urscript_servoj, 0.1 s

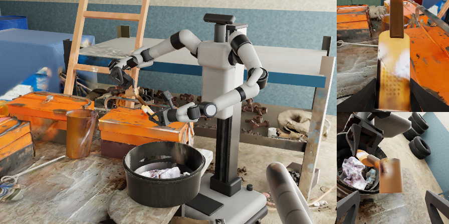R joints -34 55 -24 -100 24 -21 -53, 544 -116 395, 32 90 -31, 77 -5 63, 79. L joints -45 44 -51 -82 50 -9 -52, 539 45 285, 19 -95 -25, -98 -19 -2, 41. Camera 1678 1152 887, -70 -63 -34, -67 75 0
servoj([-0.5921, 0.9666, -0.4129, -1.7392, 0.4133, -0.3696, -0.9266]) # right
rq_move(32) # right
servoj([-0.7865, 0.7640, -0.8924, -1.4295, 0.8653, -0.1527, -0.9082]) # left
rq_move(140) # left

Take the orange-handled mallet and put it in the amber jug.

rq_move(28) # right
servoj([-0.8039, 0.7728, -0.9268, -1.4085, 0.8859, -0.1849, -0.8982]) # left
rq_move(255) # left
